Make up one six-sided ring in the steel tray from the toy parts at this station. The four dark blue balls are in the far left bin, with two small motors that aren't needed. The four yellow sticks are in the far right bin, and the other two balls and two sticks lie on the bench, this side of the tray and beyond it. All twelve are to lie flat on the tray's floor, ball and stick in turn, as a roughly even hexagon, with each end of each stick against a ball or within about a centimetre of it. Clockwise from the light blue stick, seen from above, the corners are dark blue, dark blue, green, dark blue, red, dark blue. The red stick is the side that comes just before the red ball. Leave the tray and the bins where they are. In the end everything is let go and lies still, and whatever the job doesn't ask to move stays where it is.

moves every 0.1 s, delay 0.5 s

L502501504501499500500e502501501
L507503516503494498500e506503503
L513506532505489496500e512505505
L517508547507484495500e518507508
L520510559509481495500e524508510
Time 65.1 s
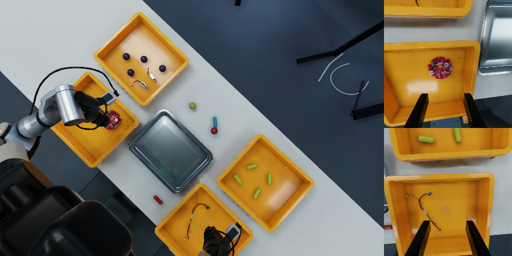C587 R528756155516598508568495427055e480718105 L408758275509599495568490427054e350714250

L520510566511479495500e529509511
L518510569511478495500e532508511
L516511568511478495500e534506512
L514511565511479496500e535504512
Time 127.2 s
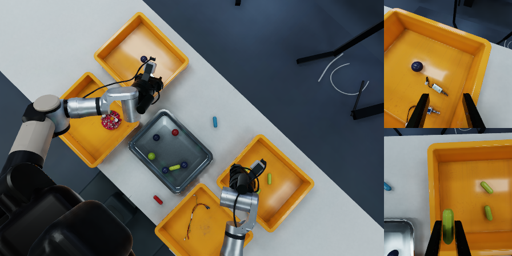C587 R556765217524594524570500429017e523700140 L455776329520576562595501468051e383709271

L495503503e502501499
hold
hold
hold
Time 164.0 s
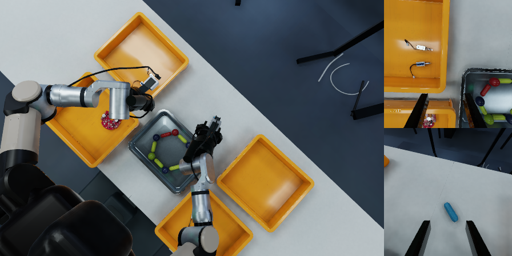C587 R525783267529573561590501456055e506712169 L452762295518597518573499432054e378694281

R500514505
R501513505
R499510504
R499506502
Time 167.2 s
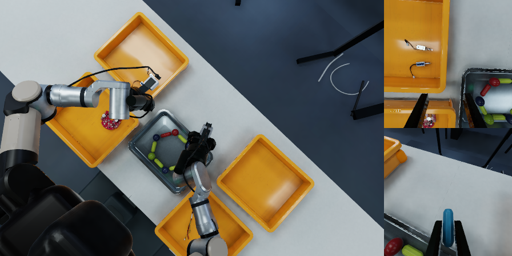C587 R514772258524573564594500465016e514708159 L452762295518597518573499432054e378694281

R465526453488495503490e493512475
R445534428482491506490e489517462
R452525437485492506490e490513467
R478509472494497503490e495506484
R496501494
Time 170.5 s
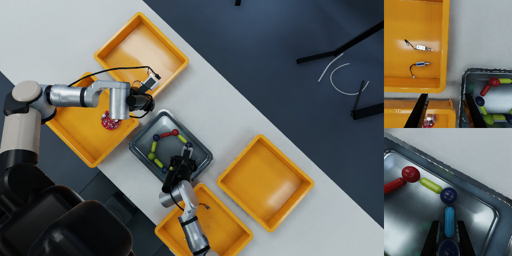C587 R495788232513586549597500476025e510715144 L452762295518597518573499432054e378694281

R513481497
R505492501
hold
hold
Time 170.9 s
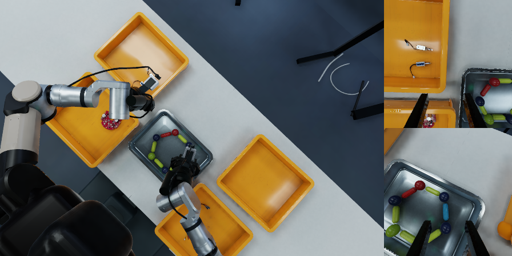C587 R499765231515588544595500468054e517708145 L452762295518597518573499432054e378694281

hold
hold
hold
hold
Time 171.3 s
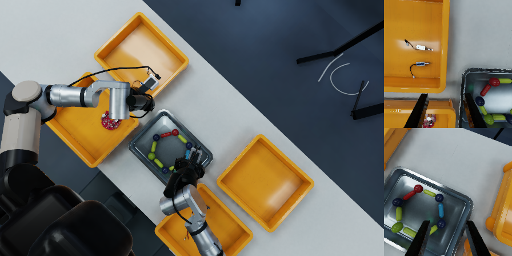C587 R502760230516589543594500466055e520705145 L452762295518597518573499432054e378694281

hold
hold
hold
hold
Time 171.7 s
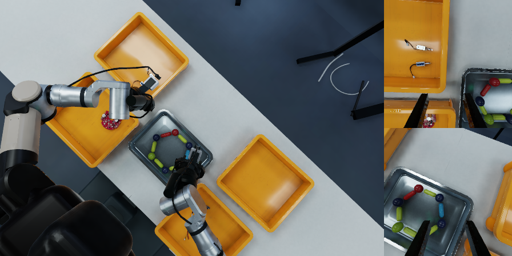C587 R502760230515589543594500466055e520705145 L452762295518597518573499432054e378694281

hold
hold
hold
hold
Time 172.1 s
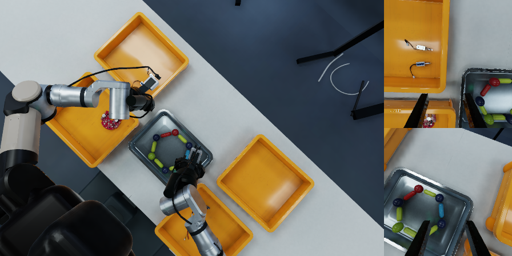C587 R502760230516589543594500466055e520704145 L452762295518597518573499432054e378694281

done
